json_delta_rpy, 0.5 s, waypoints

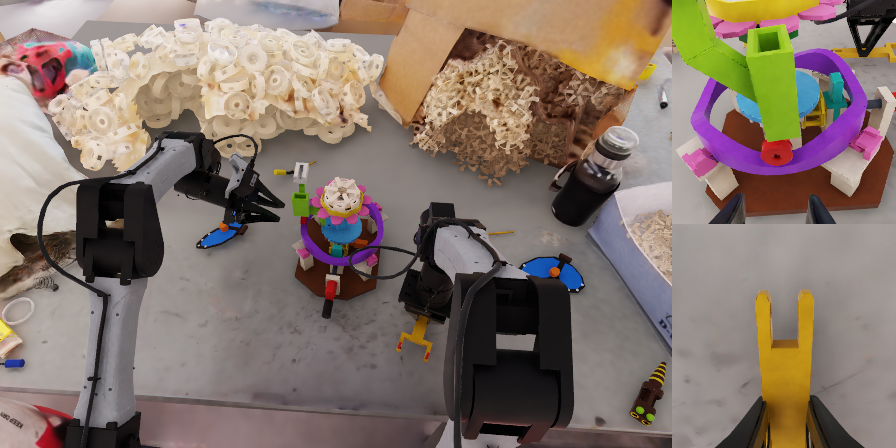R 305 -216 37, -2 0 -100, -26 -96 1, 20. L 462 88 111, -5 -94 -32, -99 8 -10, 31. Camera -48 -95 761, 60 7 -80, 12 -99 0

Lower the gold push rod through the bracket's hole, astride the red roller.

{"right": {"position": {"x": 3.2, "y": 0.3, "z": 9.3}, "rotation": {"roll": 0.1, "pitch": -1.4, "yaw": 0.0}, "grip": 0.11}, "left": {"position": {"x": -0.1, "y": 0.0, "z": 0.2}, "grip": 0.30}}
